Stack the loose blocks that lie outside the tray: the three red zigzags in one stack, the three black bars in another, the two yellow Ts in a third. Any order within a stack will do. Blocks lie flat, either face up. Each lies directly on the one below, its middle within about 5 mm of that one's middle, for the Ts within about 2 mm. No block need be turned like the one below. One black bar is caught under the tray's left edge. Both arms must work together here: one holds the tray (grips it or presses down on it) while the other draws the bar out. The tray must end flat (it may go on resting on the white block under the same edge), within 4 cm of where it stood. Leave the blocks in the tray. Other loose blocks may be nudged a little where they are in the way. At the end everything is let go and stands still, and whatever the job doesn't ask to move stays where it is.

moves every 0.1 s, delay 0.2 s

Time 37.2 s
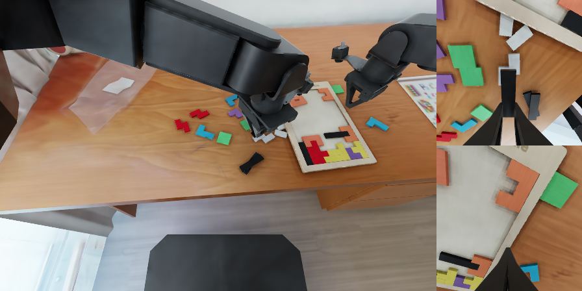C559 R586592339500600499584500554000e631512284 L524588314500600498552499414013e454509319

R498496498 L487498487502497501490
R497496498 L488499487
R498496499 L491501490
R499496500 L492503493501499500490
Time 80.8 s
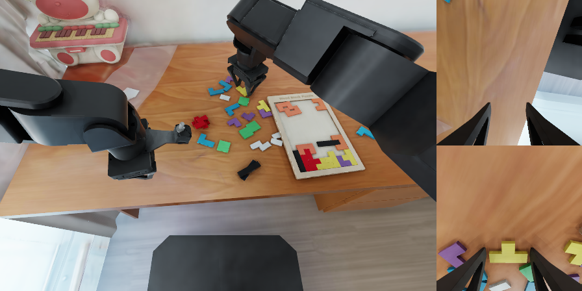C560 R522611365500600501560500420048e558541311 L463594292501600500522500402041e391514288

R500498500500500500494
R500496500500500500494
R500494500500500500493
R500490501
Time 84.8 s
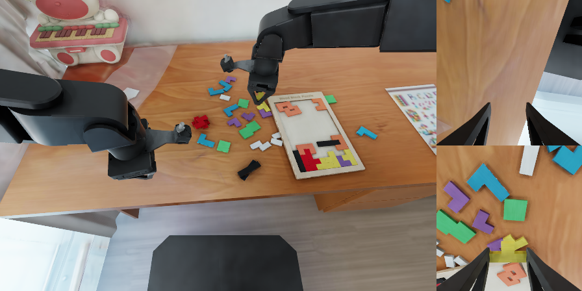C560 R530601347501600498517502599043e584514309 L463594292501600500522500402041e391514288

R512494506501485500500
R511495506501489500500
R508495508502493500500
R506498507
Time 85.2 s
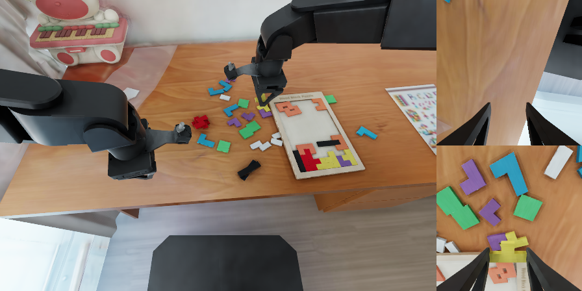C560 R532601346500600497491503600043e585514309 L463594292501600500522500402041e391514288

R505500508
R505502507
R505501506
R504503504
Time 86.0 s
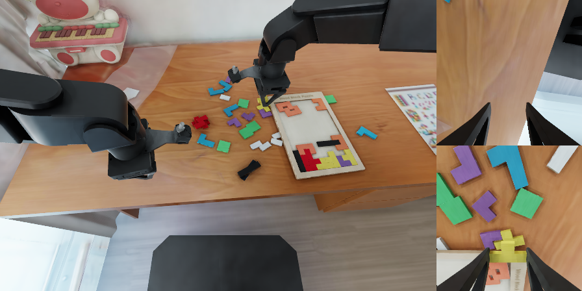C560 R534604347500600499486501599043e585515309 L463594292501600500522500403041e391514288

R501500504
R501499503
R500498503
R500498503
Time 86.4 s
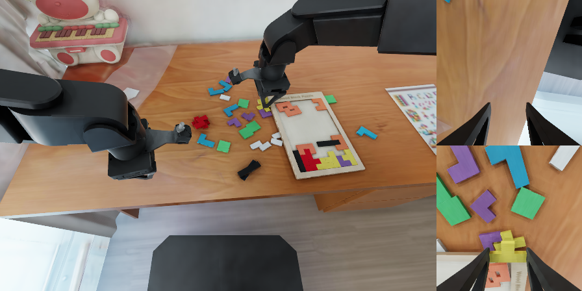C560 R534605347500600499487501599043e585516309 L463594292501600500522500403041e391514288

R500498502
R500498501
R500498501
R500498501
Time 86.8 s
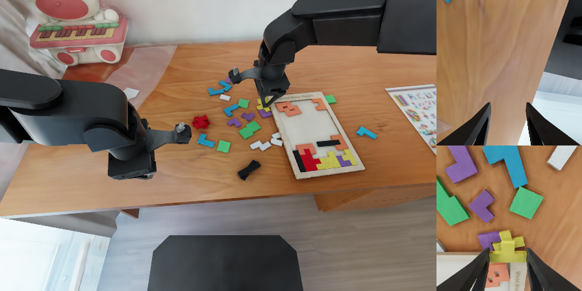C560 R534605348500600499487501599043e584516309 L463594292501600500522500403041e391514288

R500498501
hold
R500498500
R501498500
R500498500
R500498500
R500498500
R501500500500498500500
R501501499500496500500
R501503499
R500505500
R500507499
R500510498
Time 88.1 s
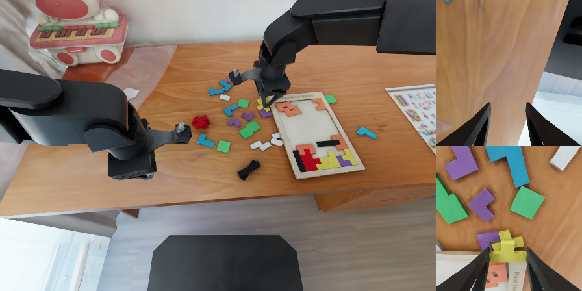C560 R535605348500600500484500599043e584516309 L463594292501600500522500403041e391514288

R501508498
R500506498
R500505499
R500505498
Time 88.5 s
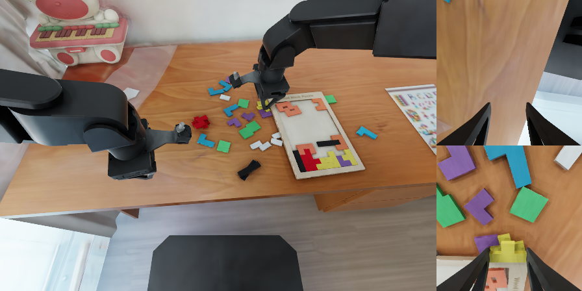C560 R535607348500600500484500599043e584517310 L463594292501600500522500403041e391514288

R500504498
R500503499
R500502499
R500502498
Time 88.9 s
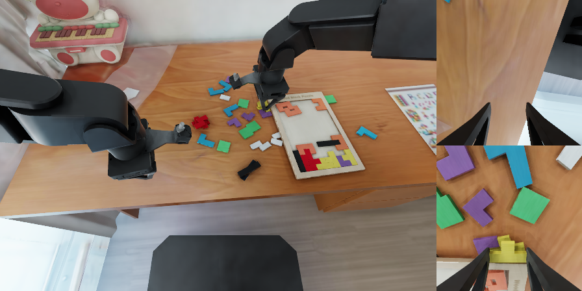C560 R535608348500600500484500599043e584518310 L463594292501600500522500403041e391514288

R500502498
R500502498
hold
hold
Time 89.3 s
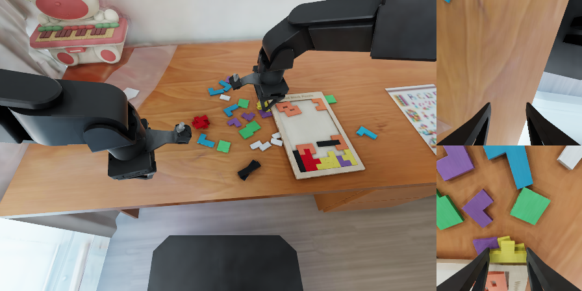C560 R535609348500600499484501599043e583518310 L463594292501600500522500403041e391514288

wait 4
R501498500
R501498499
R501498499
R501498499
R501498499
R501498499
R501498499
R501498499
R502498500
R501498500
R502498500
R501498500
hold
hold
hold
R500498499
R501498499
hold
R502498501
R502498501
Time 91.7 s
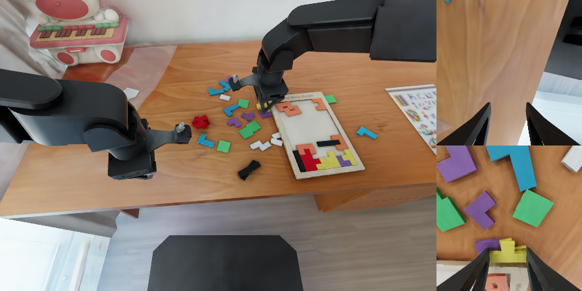C560 R534609347500600499483501599043e583519310 L463594292501600500522500403041e391514288

R502498501
R502498501
R502498501
R502498501
R502498501
R502499501
R502499501
R501498501
hold
hold
R501499500
R502499501
R502499501
R501498501
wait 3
R500499500500500500518
R500499500500500500518
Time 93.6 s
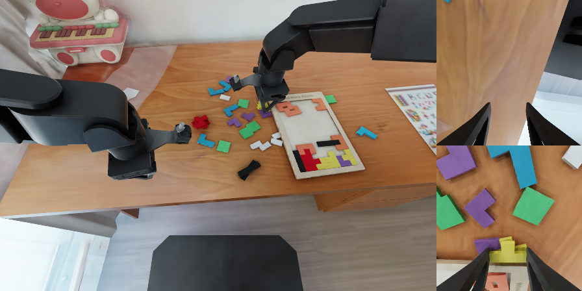C560 R535609347500600499484501599043e584519310 L463594292501600500522500403041e391514288

R500499500500500500512
hold
hold
hold
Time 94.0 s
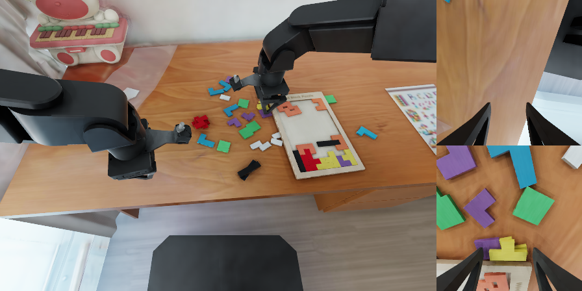C560 R535609347500600499484501599059e584518310 L463594292501600500522500403041e391514288

hold
R500496501
R500494500
R500491500
R500488500
R512482503
R523478505
R528479507
R527478506
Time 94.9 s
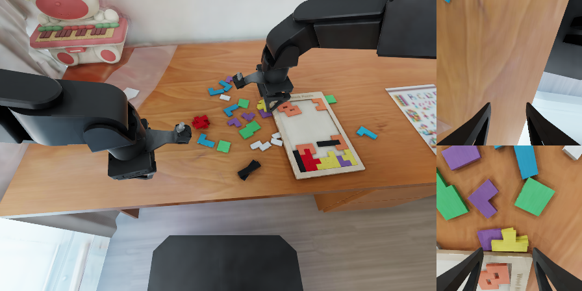C560 R538606348500600498483502599059e586517309 L463594292501600500522500403041e391514288

R524476506
R520473506
R516473506
R505481503e508492496
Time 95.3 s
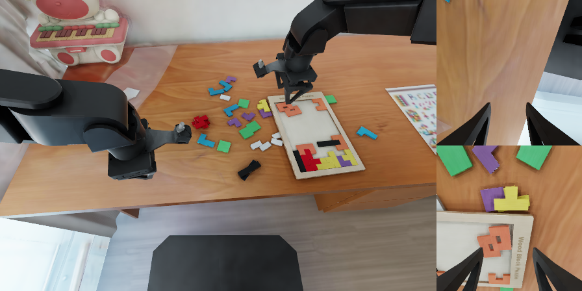C560 R550599349500600498484502599059e593512306 L463594292501600500522500403041e391514288

R498490500e504498498
R494496498
R495498498
R495498498
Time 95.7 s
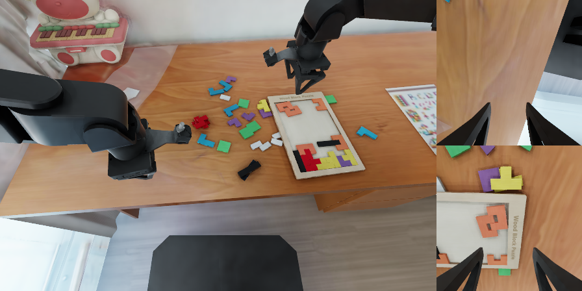C560 R554594351501600500484500599059e596509304 L463594292501600500522500403041e391514288

R495498498
R496498498
R497499498
R498499498
R498499499
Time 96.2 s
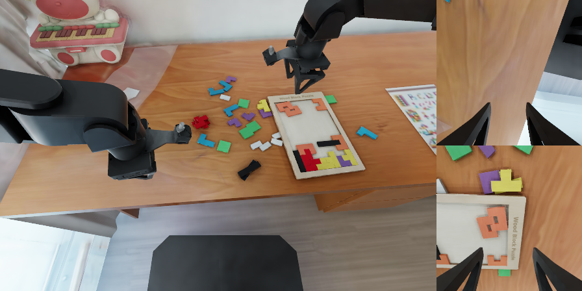C560 R553593351500600500484500599059e596509304 L463594292501600500522500403041e391514288

hold
hold
hold
hold
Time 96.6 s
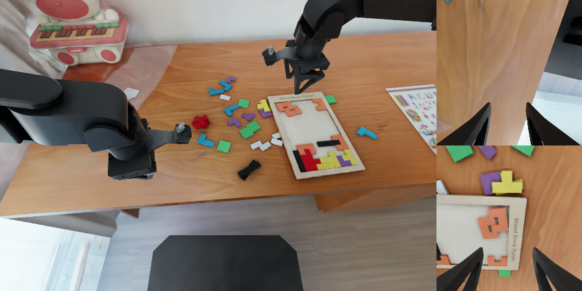C560 R553593351500600500484500599059e596509304 L463594292501600500522500403041e391514288

hold
hold
hold
hold
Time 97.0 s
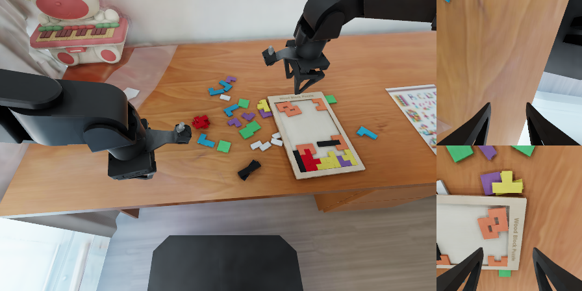C560 R553593351500600500484500599059e596509304 L463594292501600500522500403041e391514288

hold
hold
hold
hold
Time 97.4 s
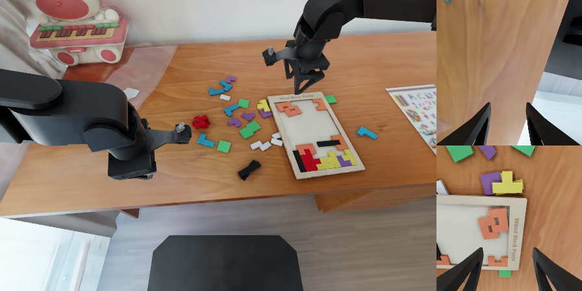C560 R553593351500600499484501599059e596509304 L463594292501600500522500403041e391514288

hold
hold
hold
hold
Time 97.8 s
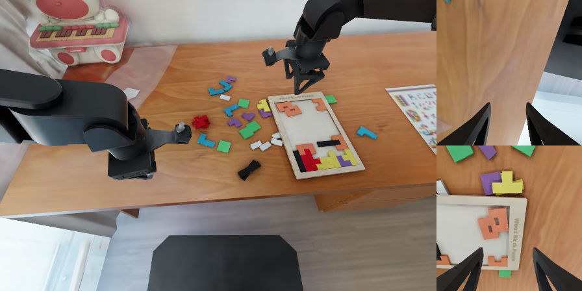C560 R553593351500600499484501599059e596509304 L463594292501600500522500403041e391514288

done
